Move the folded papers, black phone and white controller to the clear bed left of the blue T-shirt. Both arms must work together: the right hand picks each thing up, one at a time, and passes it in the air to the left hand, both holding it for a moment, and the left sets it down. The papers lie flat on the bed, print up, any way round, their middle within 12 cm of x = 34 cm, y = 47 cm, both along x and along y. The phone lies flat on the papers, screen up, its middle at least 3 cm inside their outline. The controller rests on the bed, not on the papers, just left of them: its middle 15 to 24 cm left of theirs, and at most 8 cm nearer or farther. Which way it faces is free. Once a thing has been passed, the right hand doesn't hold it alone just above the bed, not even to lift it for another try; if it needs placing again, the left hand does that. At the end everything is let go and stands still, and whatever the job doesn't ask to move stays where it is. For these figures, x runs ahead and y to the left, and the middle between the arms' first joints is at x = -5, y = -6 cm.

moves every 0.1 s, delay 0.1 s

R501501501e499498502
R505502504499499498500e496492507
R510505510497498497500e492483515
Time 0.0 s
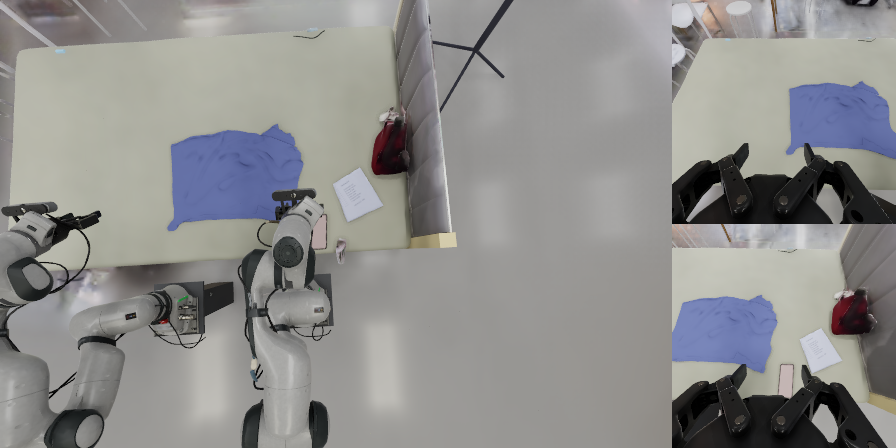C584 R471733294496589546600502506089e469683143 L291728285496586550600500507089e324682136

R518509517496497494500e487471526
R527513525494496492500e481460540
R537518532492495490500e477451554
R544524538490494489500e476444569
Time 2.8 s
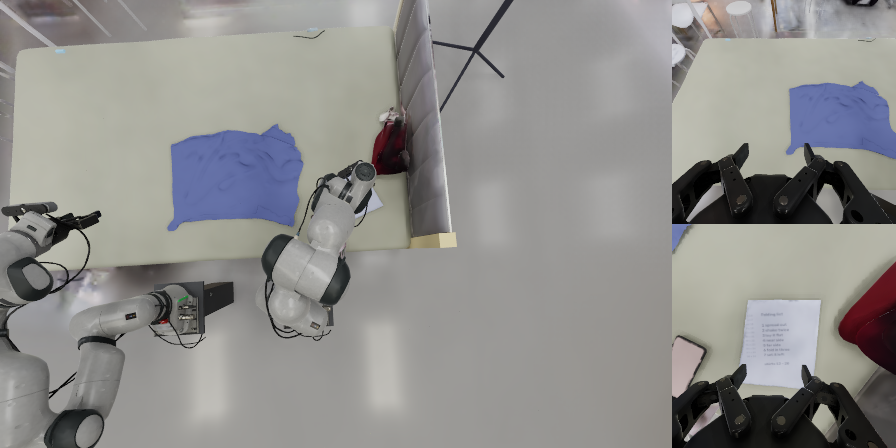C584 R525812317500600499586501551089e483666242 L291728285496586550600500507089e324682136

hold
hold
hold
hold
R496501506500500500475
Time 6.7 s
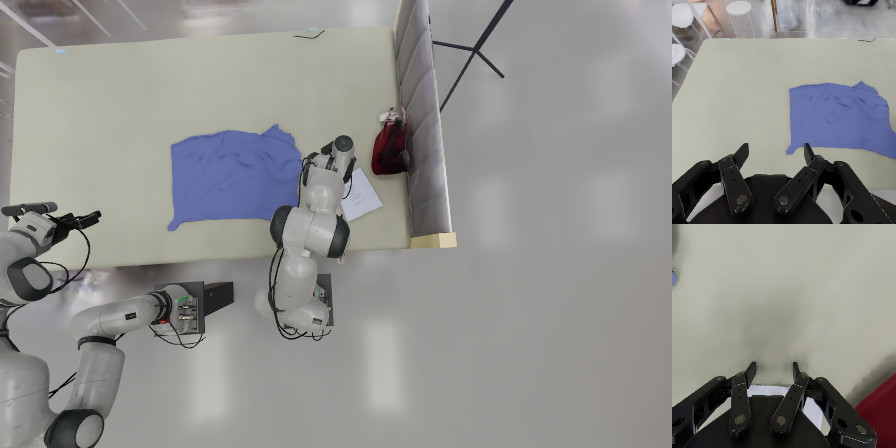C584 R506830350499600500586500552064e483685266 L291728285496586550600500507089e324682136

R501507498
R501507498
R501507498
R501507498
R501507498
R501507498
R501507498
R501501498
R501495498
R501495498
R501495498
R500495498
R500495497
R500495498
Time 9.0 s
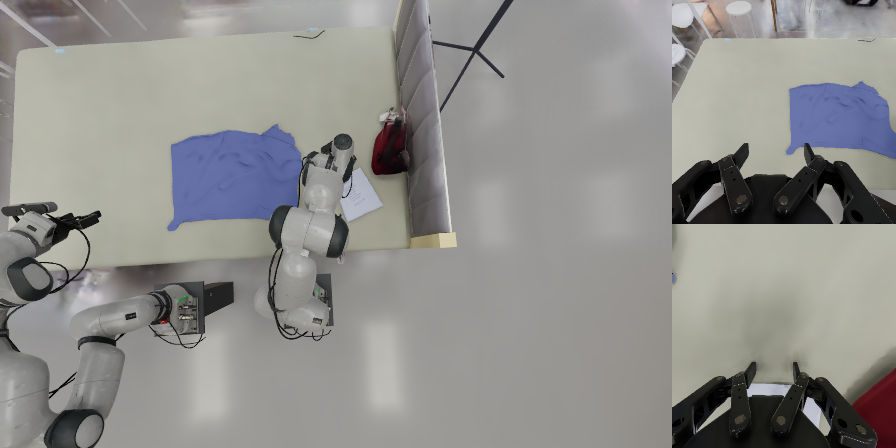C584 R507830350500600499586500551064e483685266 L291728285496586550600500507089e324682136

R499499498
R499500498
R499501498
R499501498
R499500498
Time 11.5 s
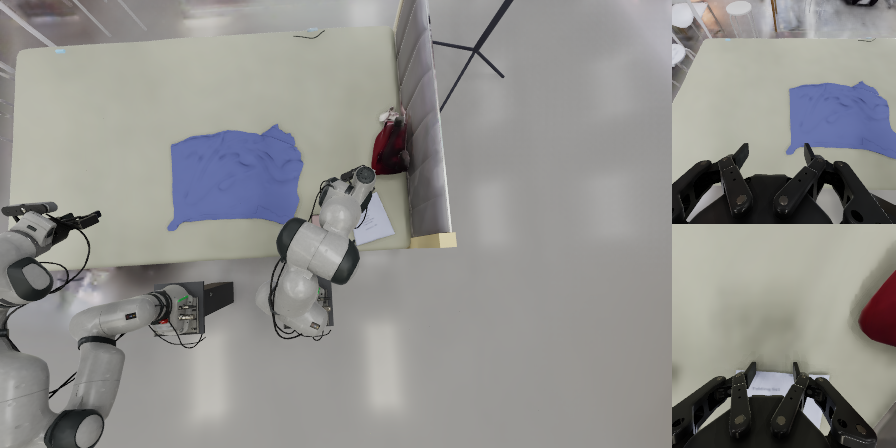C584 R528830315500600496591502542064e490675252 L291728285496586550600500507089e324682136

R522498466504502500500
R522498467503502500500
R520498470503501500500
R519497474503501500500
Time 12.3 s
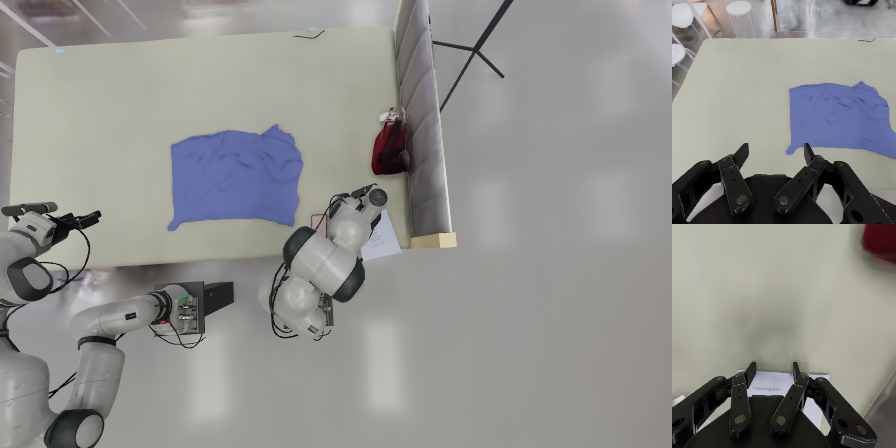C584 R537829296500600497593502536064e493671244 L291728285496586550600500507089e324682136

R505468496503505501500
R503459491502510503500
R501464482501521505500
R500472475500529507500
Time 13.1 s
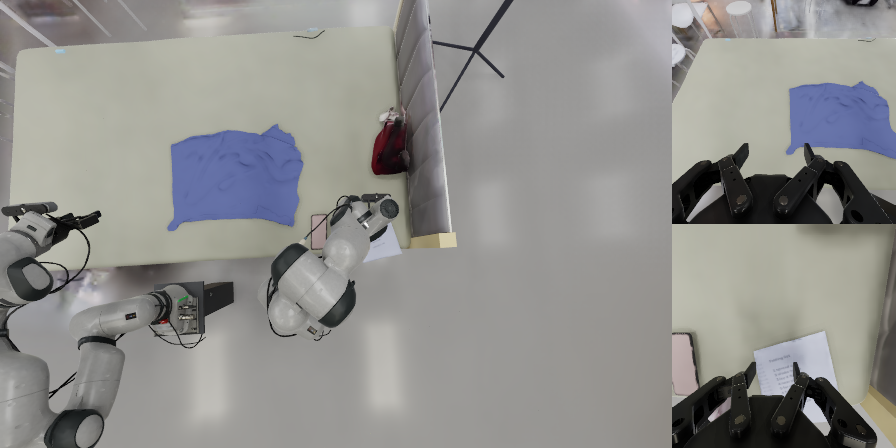C584 R537817285491600499599509496064e487663233 L291728285496586550600500507089e324682136

R499492470504540509500
R499491470505540509500
R499490470506541508500
R499489470506541508500
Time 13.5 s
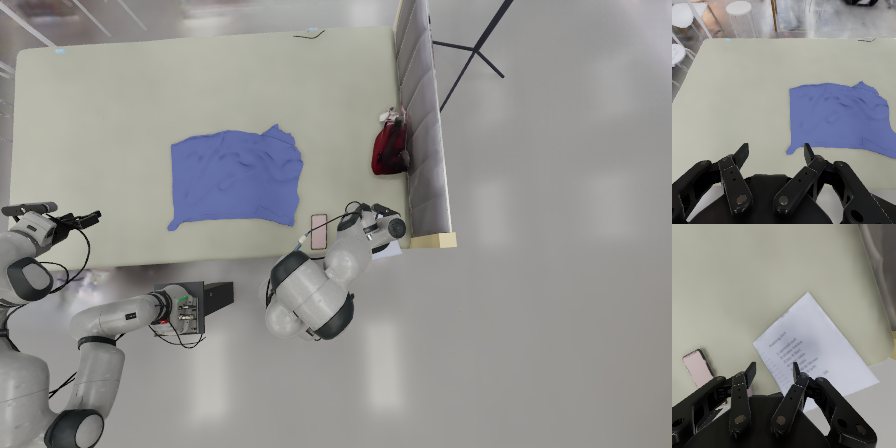C584 R536817277483598506591517462064e487661228 L291728285496586550600500507089e324682136

R501488471509538509500
R503488471512535510500
R508488471518528514500
R513488470524521517500
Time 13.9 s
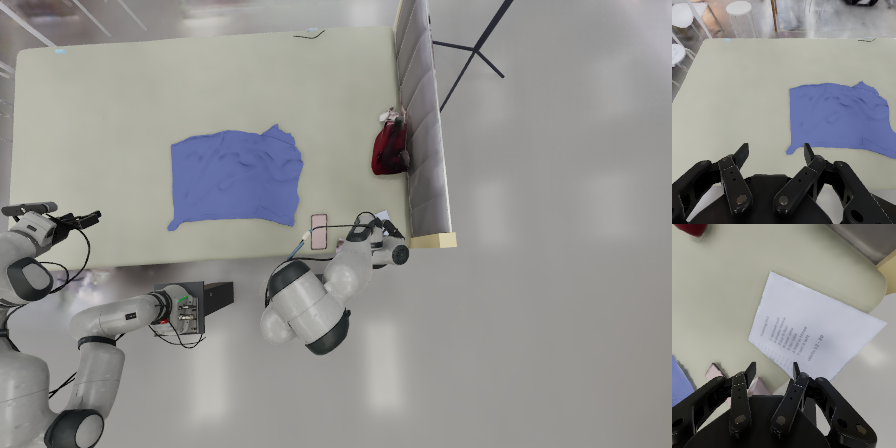C584 R535815266478595522563531429064e485659221 L291728285496586550600500507089e324682136

R520488470530515518500
R526488471534513518500
R532491472535512517500
R535497471535511516500
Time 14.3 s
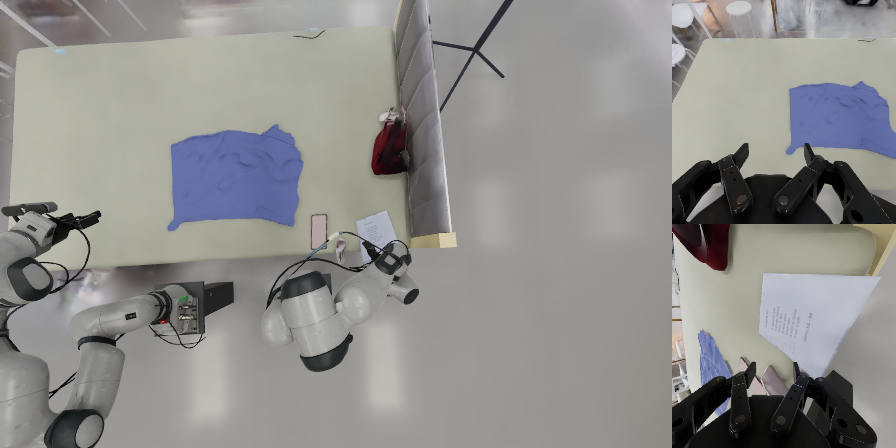C584 R534809256465578552539562432064e490660214 L291728285496586550600500507089e324682136

R535503470535510515500
R535508469536510515500
R534511468536510514500
R534513466536511513500
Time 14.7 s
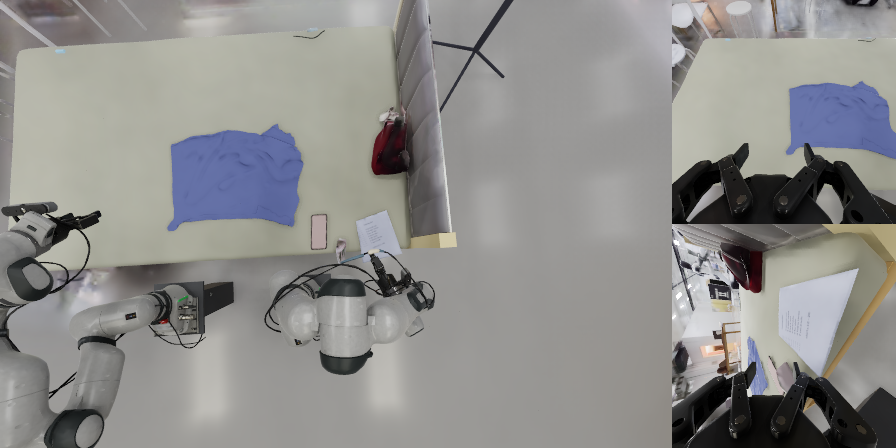C584 R539804247461547579518588456064e507668210 L291728285496586550600500507089e324682136

R532521470532509510500
R529528474528508508500
R524542485519505504500
R520552494513503501500
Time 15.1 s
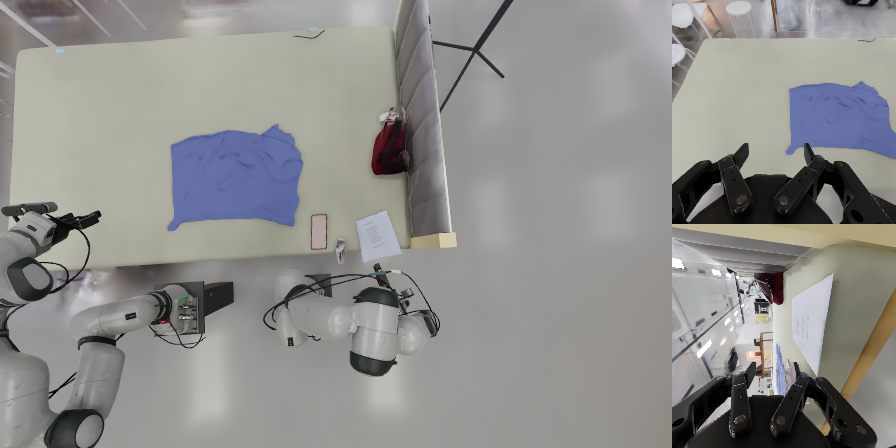C584 R543806238466517593502599483064e527685202 L291728285496586550600500507089e324682136

R516556500508501498500
R514556502505500497500
R514546501504501497500
R514538499503501497500
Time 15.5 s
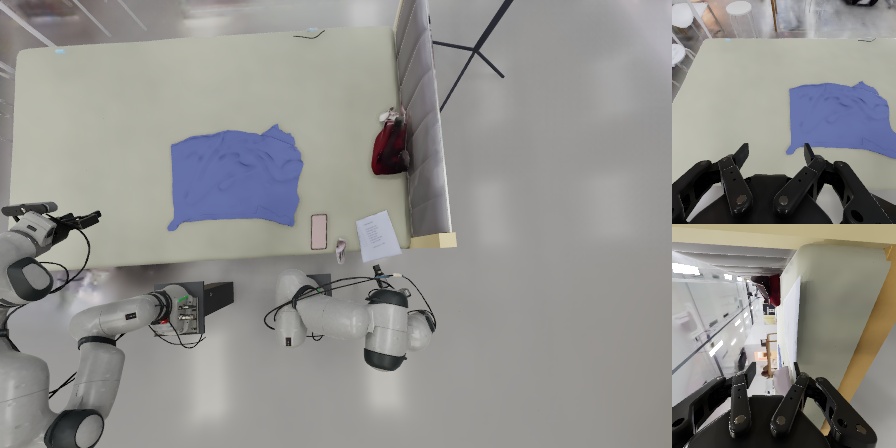C584 R544817237466510593500599489064e536699199 L291728285496586550600500507089e324682136

R514527497503502497500
R514518497503503496500
R513513497503503496500
R513510498503503496500
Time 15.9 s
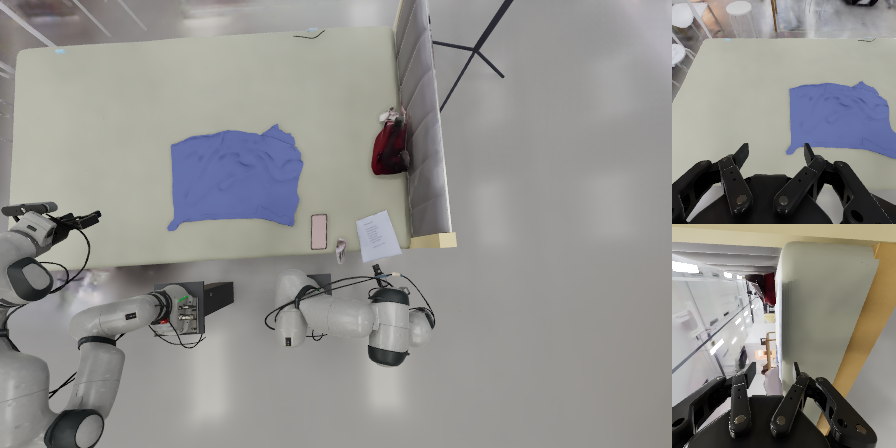C584 R545824237465509593499599490064e539706199 L291728285496586550600500507089e324682136

R512509498503503496500
R511509499503503497500
R508508499502503498500
R505507499
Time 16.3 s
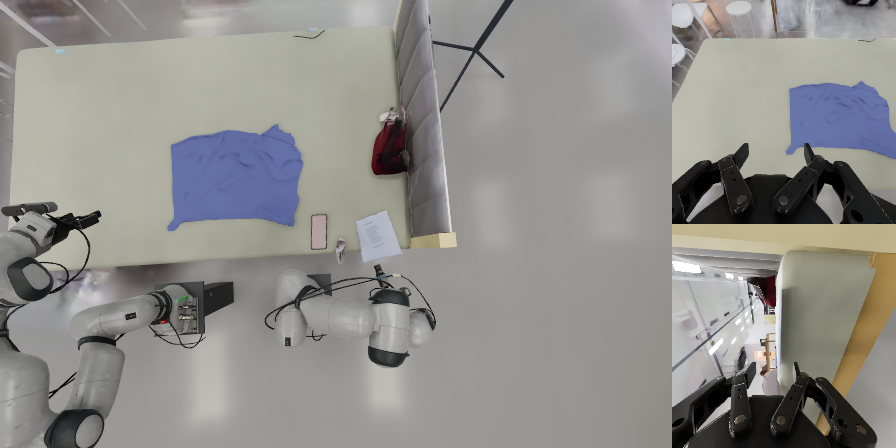C584 R547825237466509594501600491064e539707198 L291728285496586550600500507089e324682136

R502504499
hold
hold
R500498501
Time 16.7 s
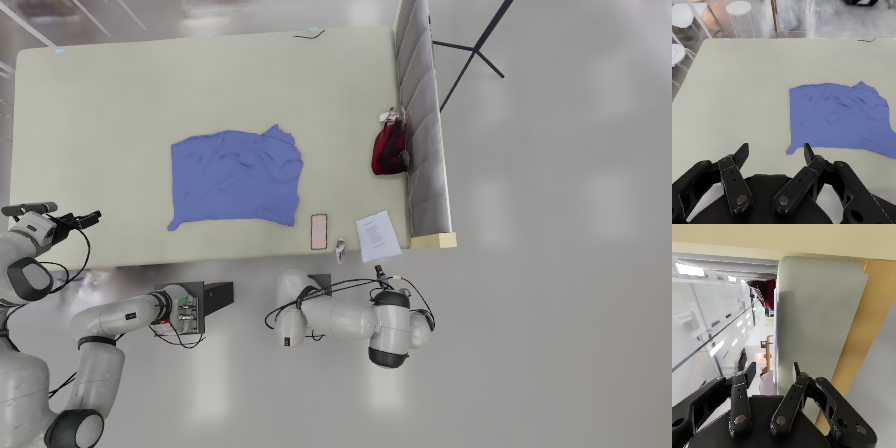C584 R548827236468508594502600492064e540710196 L291728285496586550600500507089e324682136

R500498501
R499498501
R499498501
R499498501
R499498501
R499498501
R499498501
R496499506
R494499511499499500500
R490500518
R488501523499498500500
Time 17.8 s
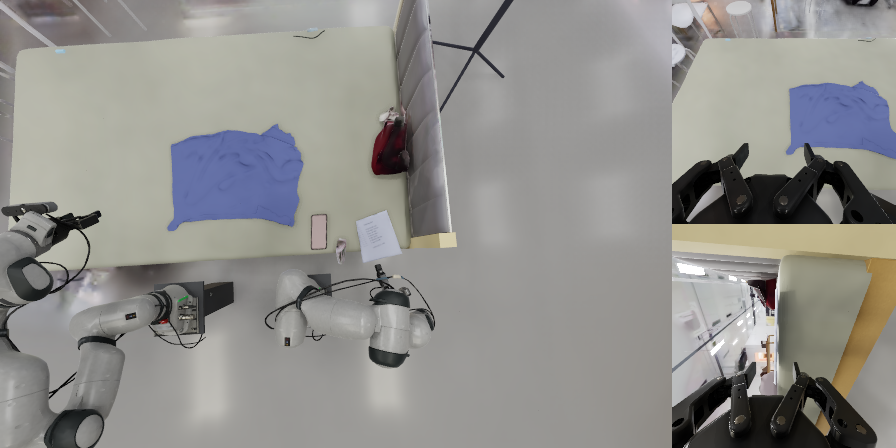C584 R548827237468508594502600493064e540710197 L291728285496586550600500507089e324682136

R487502523
R489504520
R491505516497500498500
R493505512497501498500
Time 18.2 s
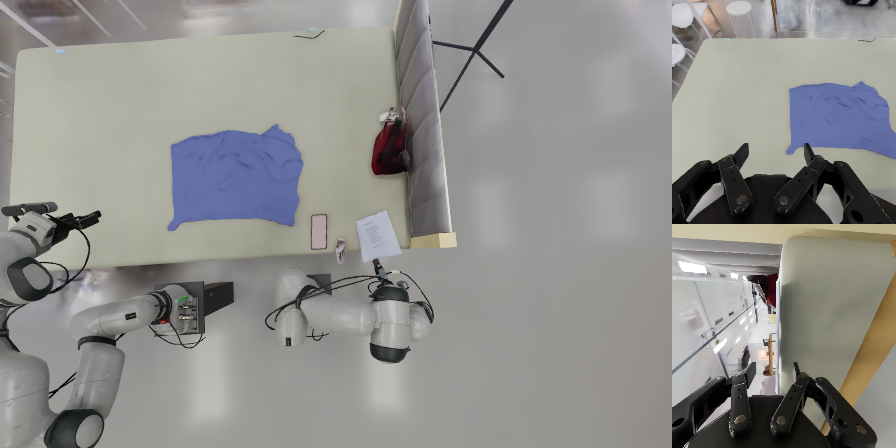C584 R545826244465506594501600494064e540709200 L291728285496586550600500507089e324682136

R494505509497501498500
R495505508497501498500
R495505508498501498500
R495505509498501497500
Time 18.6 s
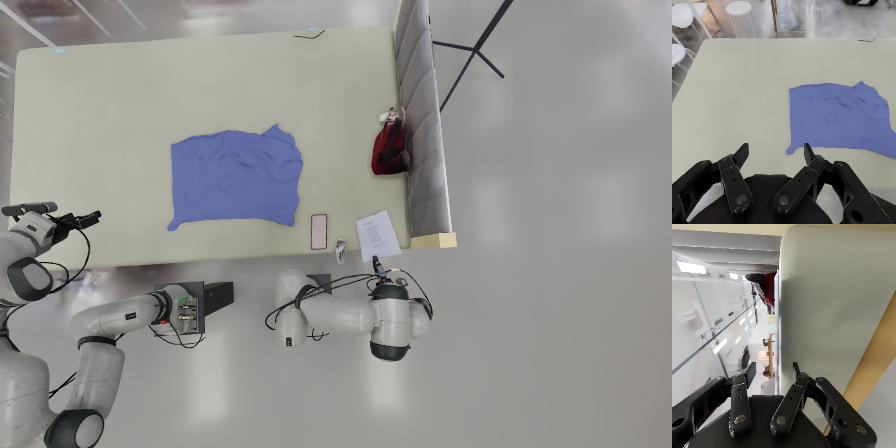C584 R543826248466506594500600494064e540708202 L291728285496586550600500507089e324682136

R495506508497500497500
R495506505497500498500
R497505503497500498500
R498505501497500498500
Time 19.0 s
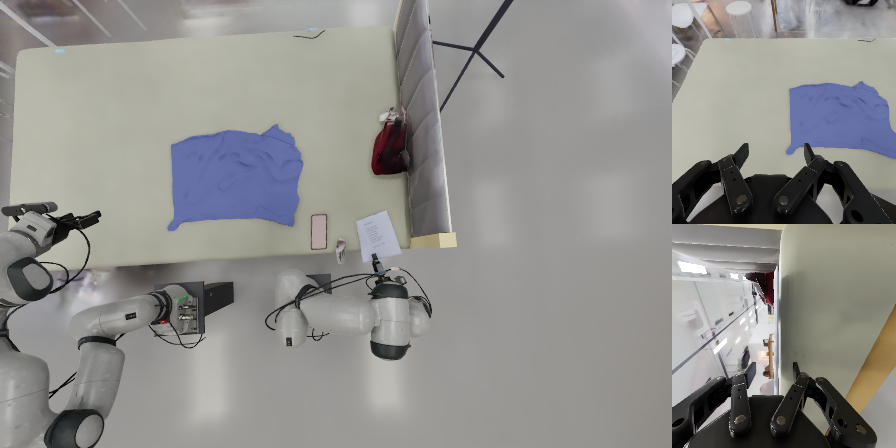C584 R543827250466505594500600494064e540708202 L291728285496586550600500507089e324682136

R498505500497501498500
R498505500497501498500
R498503500
R499501501
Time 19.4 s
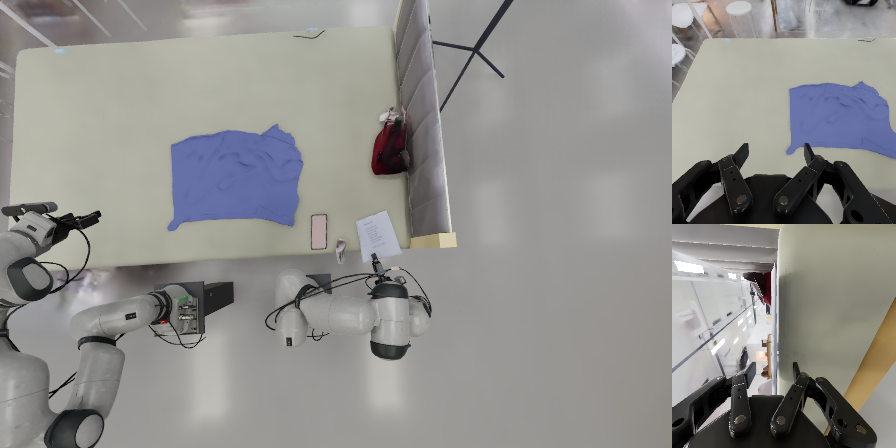C584 R542828250466507594501600493064e540708202 L291728285496586550600500507089e324682136

hold
hold
R500500500500500500460 L505504502499501498466
R500501500500500500460 L510507504499501495466
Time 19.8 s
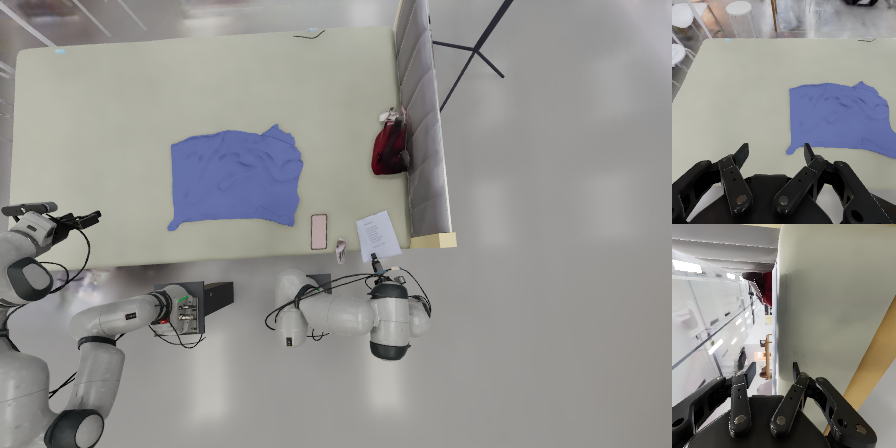C584 R542828250467509594502600492062e539707202 L291728285496586550600500507088e324682136

R500501500500500500460 L523516508497503489469
R500501500500500500460 L536525513496505484479
R500501500500499500460 L546532517495506479488
R500501500500499500470 L551535520495507477500
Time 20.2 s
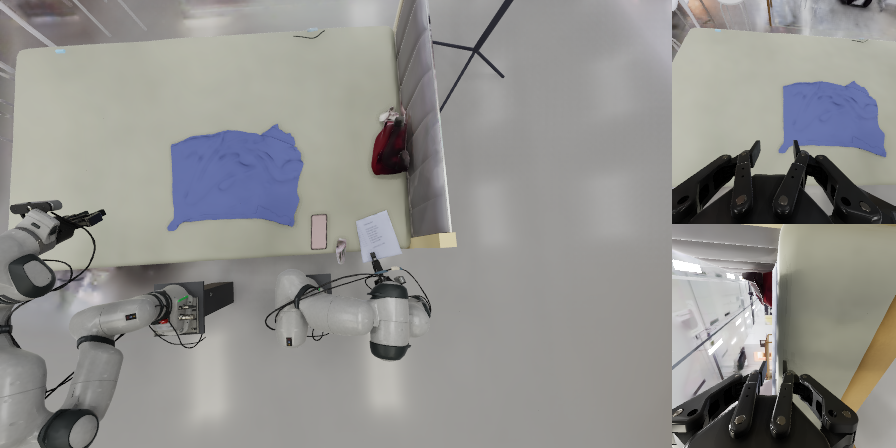C584 R542828250467509594502600492030e539707203 L295731286503587548600494506058e322680137

R500500500500500500480 L552536522495507476500
R500499499500500500490 L552536523496507475500
R500491499500500500490 L551536523496506475500
R500484499500500500490 L550536522496505475500
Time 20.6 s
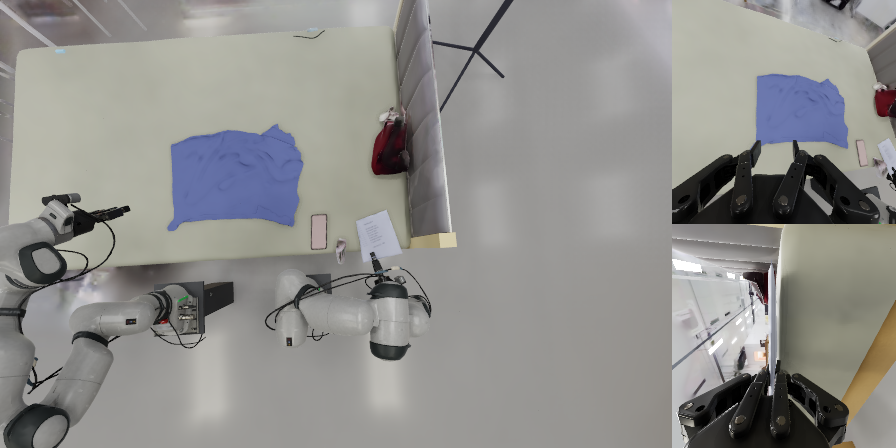C584 R542827250466508594503600492010e539706203 L312743291529586542594467501055e309672146

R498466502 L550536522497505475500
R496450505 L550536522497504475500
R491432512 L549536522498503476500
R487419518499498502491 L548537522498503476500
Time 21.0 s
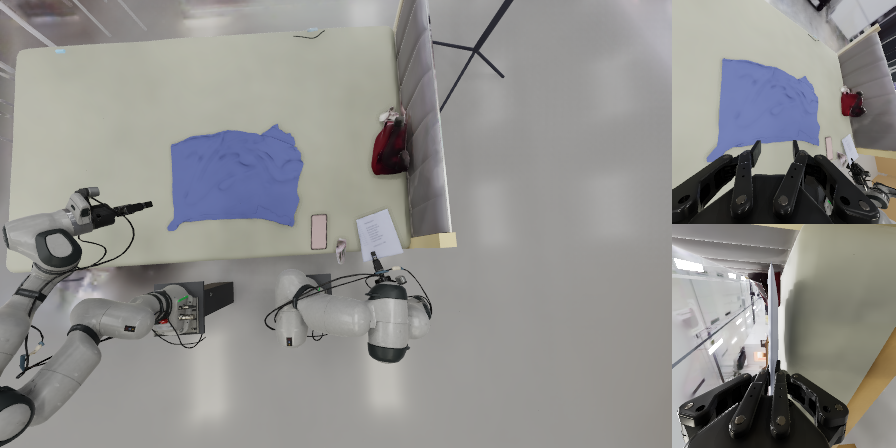C584 R542822251467508594504600493009e537702203 L326752296551577538584445499055e297666157

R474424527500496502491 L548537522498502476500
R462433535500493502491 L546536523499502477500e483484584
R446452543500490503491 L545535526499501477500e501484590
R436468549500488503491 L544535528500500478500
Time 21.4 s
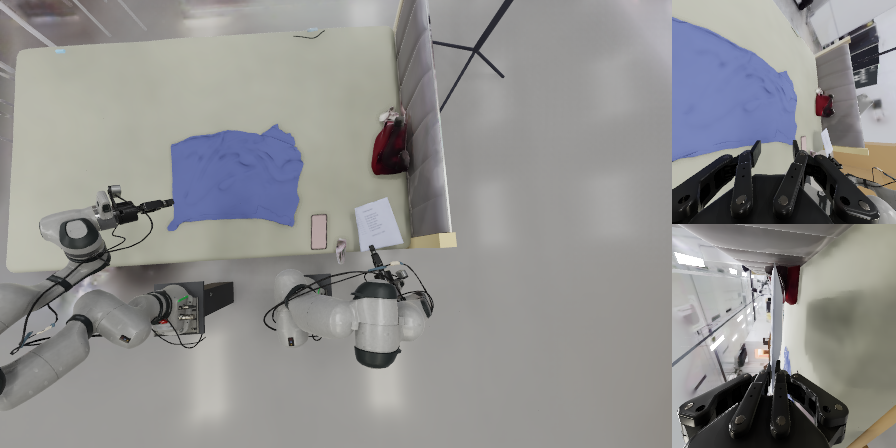C584 R538803258465508593505600493009e527685206 L341763300572561535565424500055e286661177

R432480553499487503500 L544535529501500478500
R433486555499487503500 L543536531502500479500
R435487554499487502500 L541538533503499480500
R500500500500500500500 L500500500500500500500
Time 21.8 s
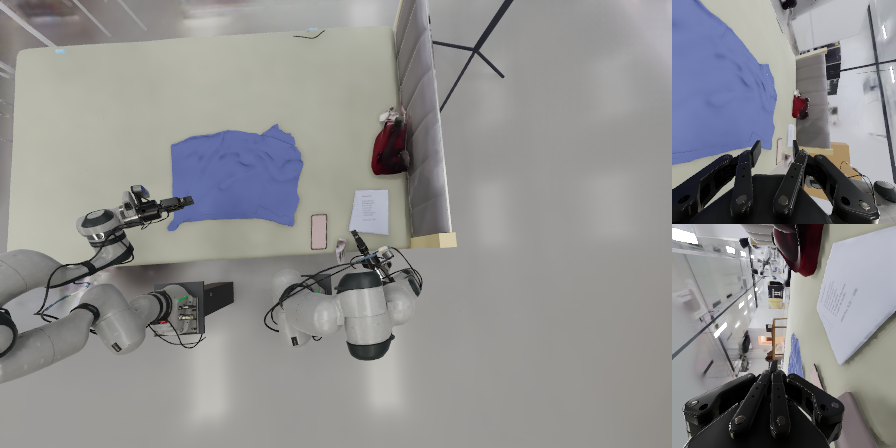C584 R516795277450506587503600495000e518677215 L358771305587534535535406502055e294657204

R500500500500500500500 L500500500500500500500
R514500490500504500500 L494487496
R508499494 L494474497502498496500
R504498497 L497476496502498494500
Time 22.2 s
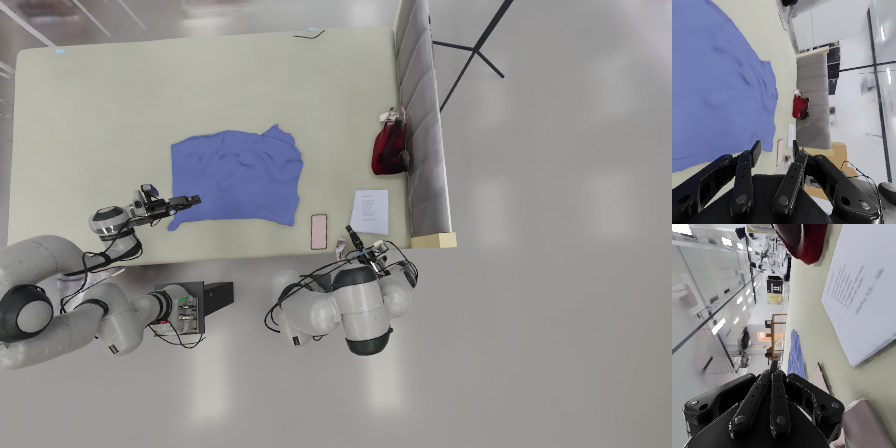C584 R512796279449507586503600494000e516675217 L360777306587535534536407503055e308656214

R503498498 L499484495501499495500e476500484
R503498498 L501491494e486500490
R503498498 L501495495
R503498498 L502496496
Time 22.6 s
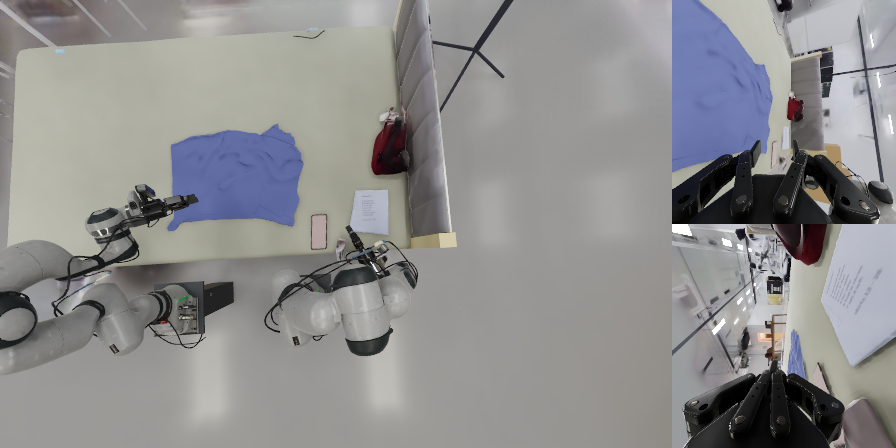C584 R512796279449507586503600494000e517675217 L360772306588531536532405502055e301656211

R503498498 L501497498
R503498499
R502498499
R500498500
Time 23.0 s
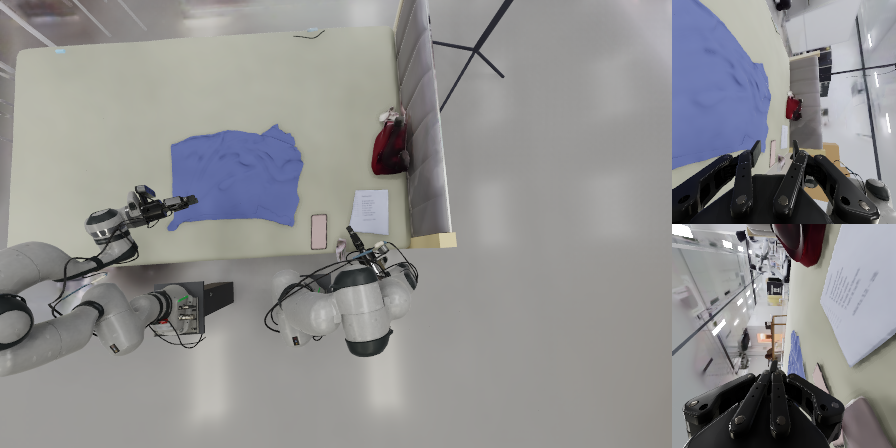C584 R513796279450507586503600494000e517675217 L360771305589530535531405502055e299656209

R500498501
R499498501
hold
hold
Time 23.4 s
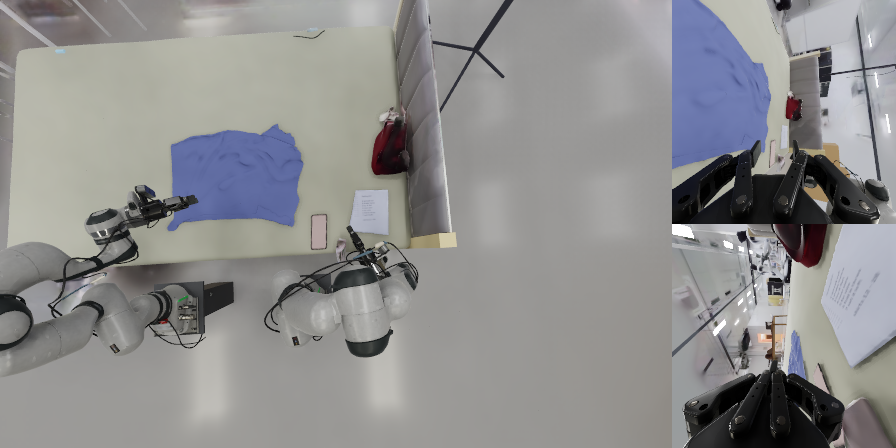C584 R513795279450506586503600495000e517675216 L360771305589530535531405502055e299656209

hold
hold
hold
hold
R501502500498498498540
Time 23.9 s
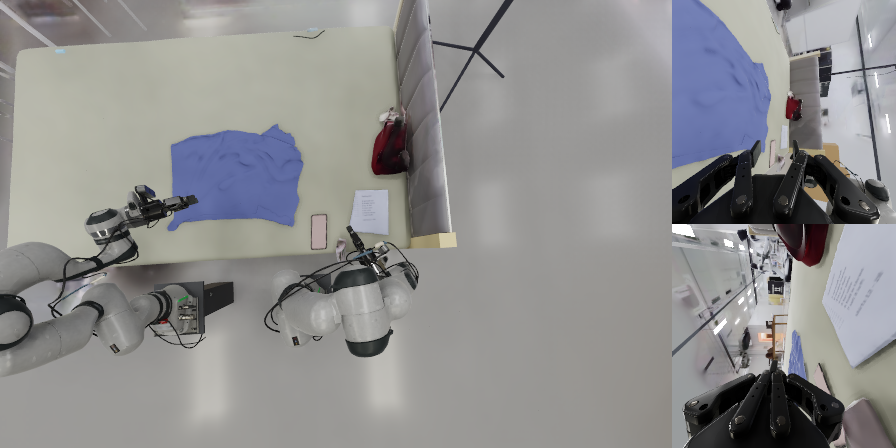C584 R513795279449506586503600495000e517675216 L360771305589530535531405502055e299656209

R502503500496495496540
R505505502489490490540
R508507504483485484540
R510507507478482478540
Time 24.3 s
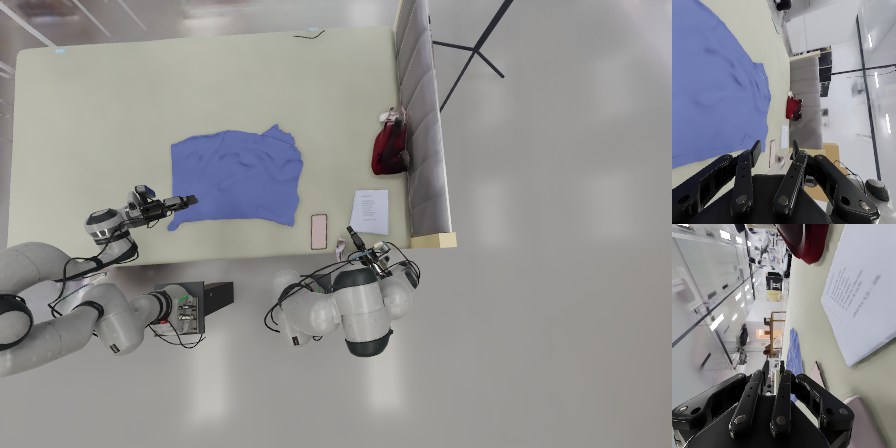C584 R514796278445510583508599493027e515674217 L360771305589530535531405502055e299656209

R510503509476479474532
R510501510476479471523
R510501509477480470513
R511502507480481468500
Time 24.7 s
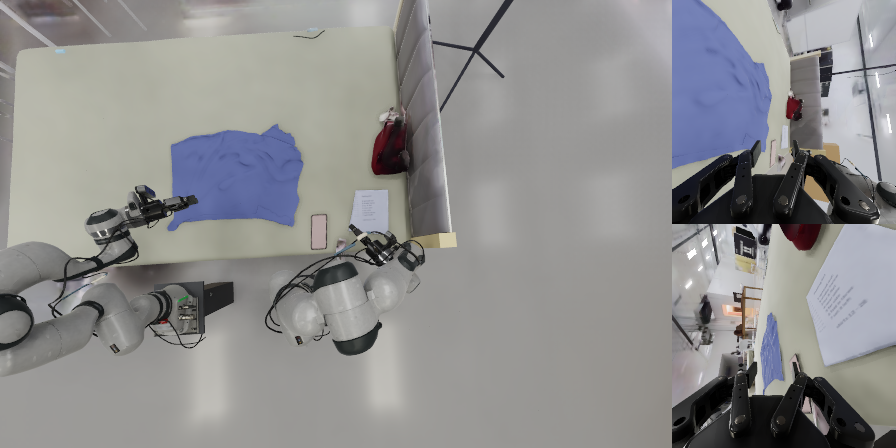C584 R517799279435540564534591477062e505667220 L360772305588530535532405502055e300656209

R511503506482482468500
R512504505485483467500
R511505504487484466500
R510505503489484465500
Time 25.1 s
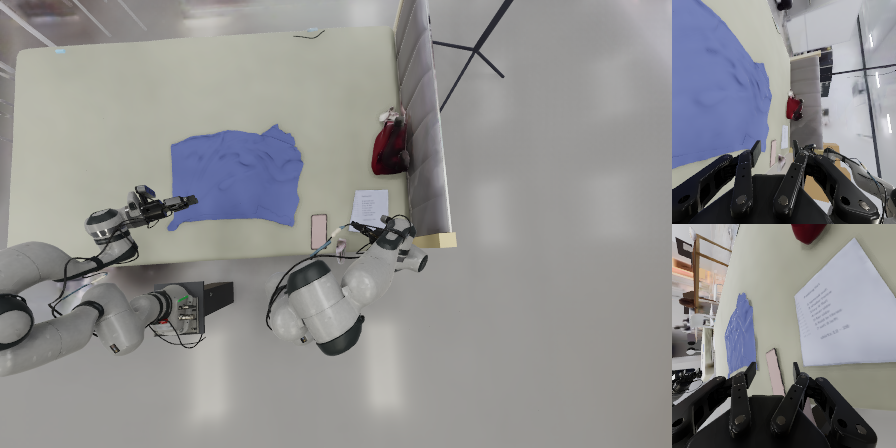C584 R522801281441569541565571474064e493662221 L360772305588530535532405502055e300656209

R508504503491484464500
R508503503494484463500
R508501503496484463500
R510501502499485464500
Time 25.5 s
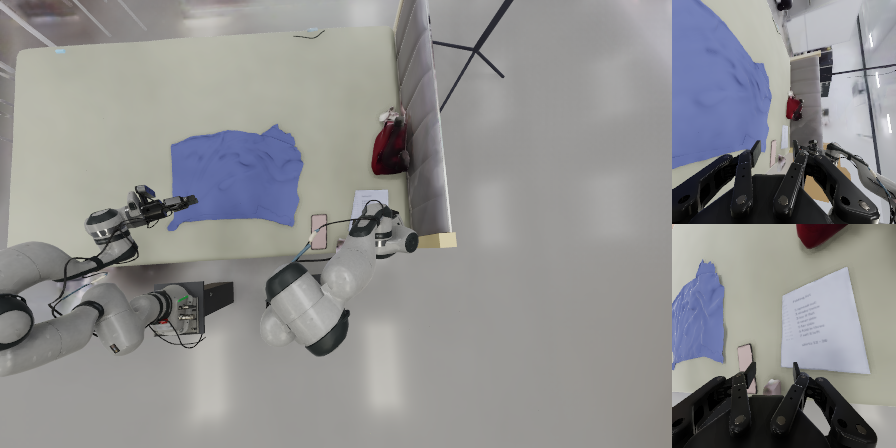C584 R526804283462589525589542484064e483658221 L360772305588530535532405502055e300656209

R512501502500486465500
R521506506502489471500
R529510510502491477500
R531512511502494486500
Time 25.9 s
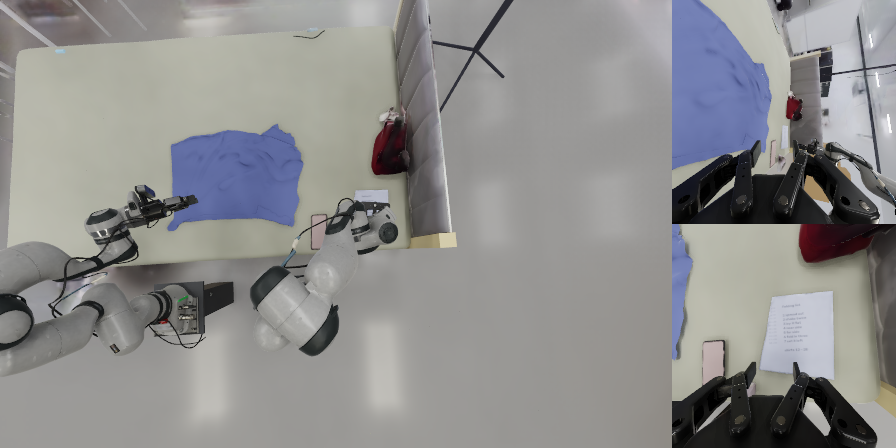C584 R531806286489597521599512497064e478657221 L360772305588530535532405502055e300656209

R530514511501496492500
R522511509500498495500
R517508507500499496500
R512504505501499497500
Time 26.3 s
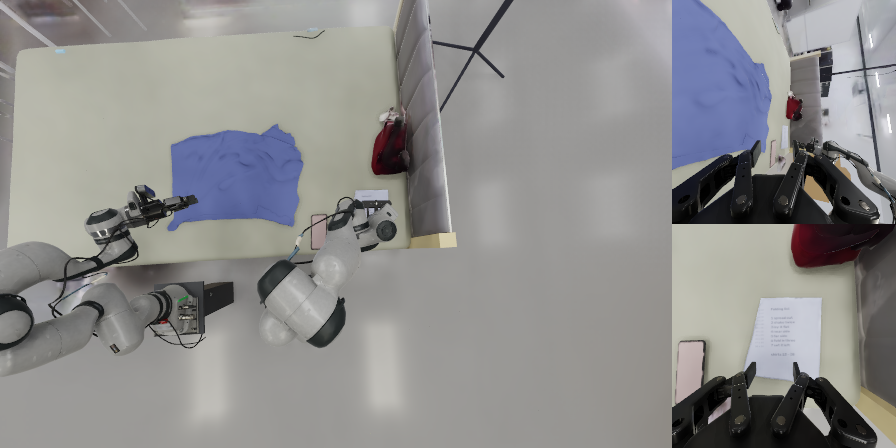C584 R537809288495598521600504501064e482659224 L360772305588530535532405502055e300656209

R508501503501500497500
R506499502501500497500
R506499502501500497500
R504499501
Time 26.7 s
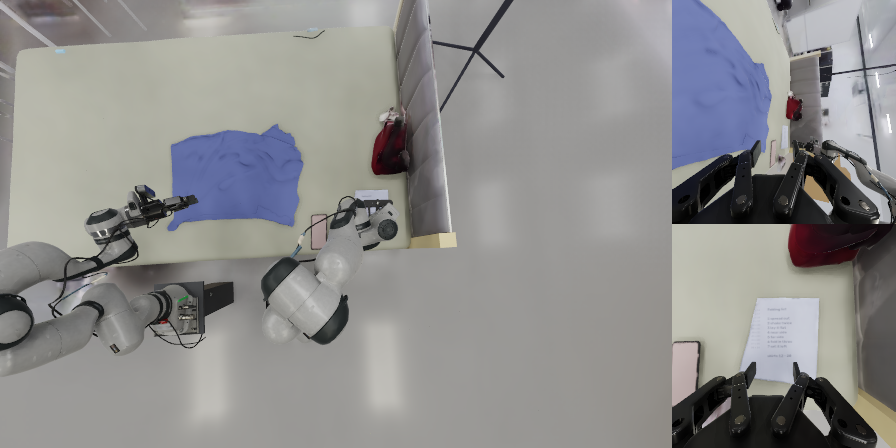C584 R539810289496598521600503501064e483659225 L360772305588530535531405502055e300656209

R502500501
hold
R498501501
R498501501
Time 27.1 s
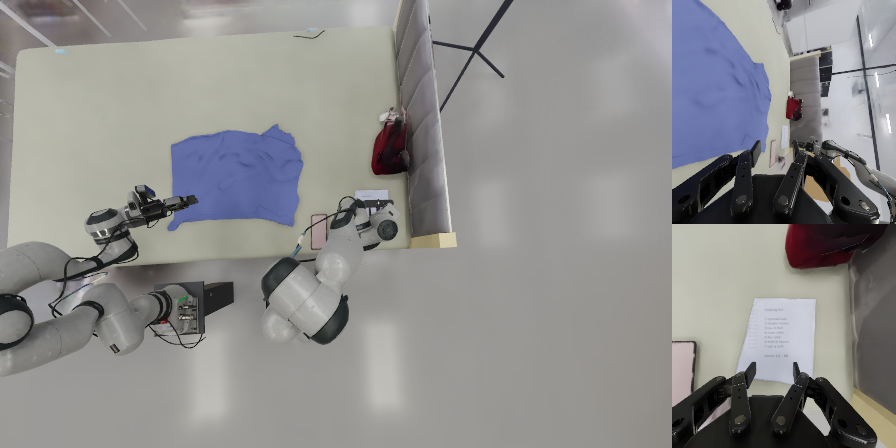C584 R540809289498598521600502502064e483659225 L360772305589530535531405502055e300656209

R498500501
hold
hold
hold
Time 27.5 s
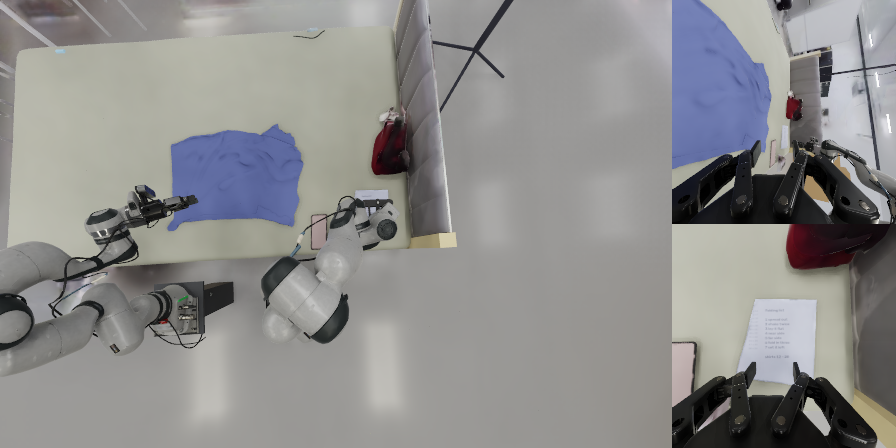C584 R540810289498598521600502502064e483659226 L360772305589530535531405502055e300656209

hold
R500501509502500500500
R500502519
R501504534505500500500
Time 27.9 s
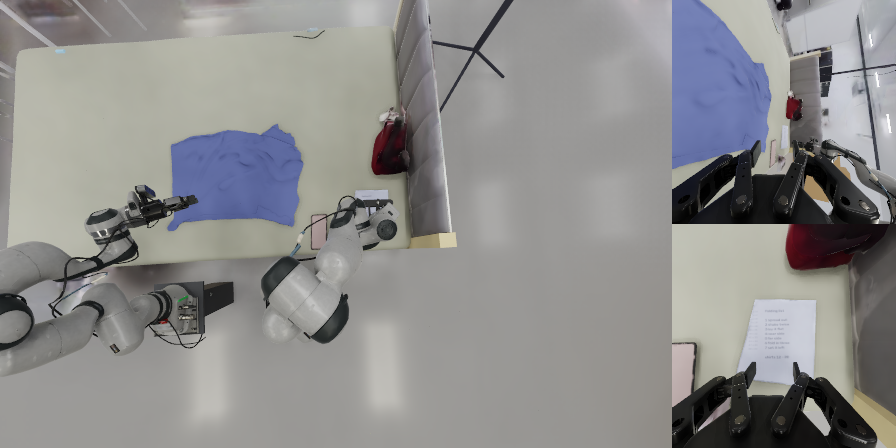C584 R540810289498598522600502501064e483659226 L360772305589530535531405502055e300656209

R501507546506500500500
R502509553507500501500
R504511555507500501500
R505511556507500501500
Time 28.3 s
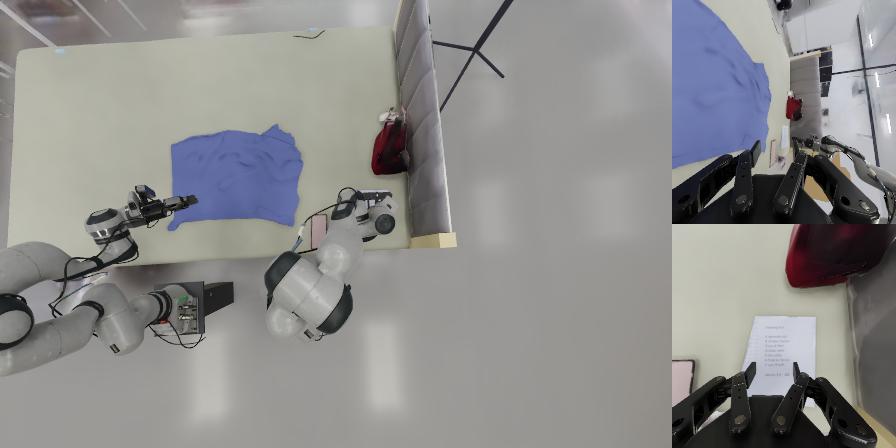C584 R539810299499596527600501501064e485661229 L360772305589530535531405502055e300656209

R506511556507500501500
R505509542505500501500
R505509542505501501500
R506508544506501501500
